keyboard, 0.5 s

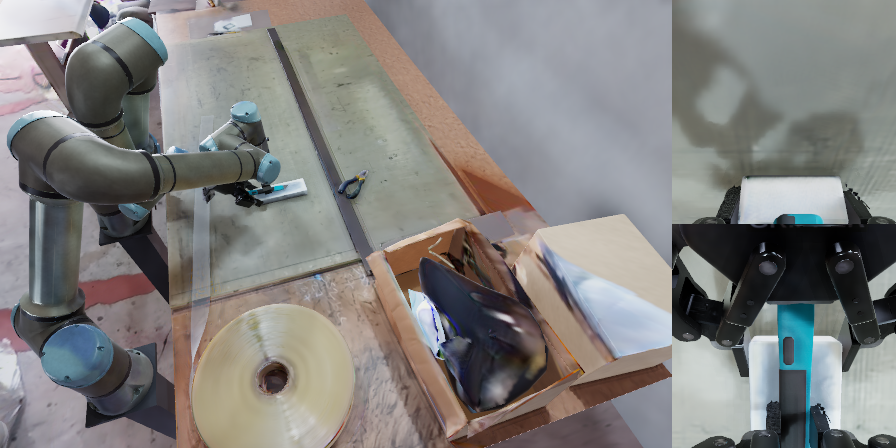R -233 947 870, 5 100 1, -30 0 95, 19. L -269 977 860, 63 75 21, -31 -1 95, 61. Camera 998, 0 80 60, 100 0 0

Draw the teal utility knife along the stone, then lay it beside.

R> a25 f2 s8 k1 j2 x19 L> x41
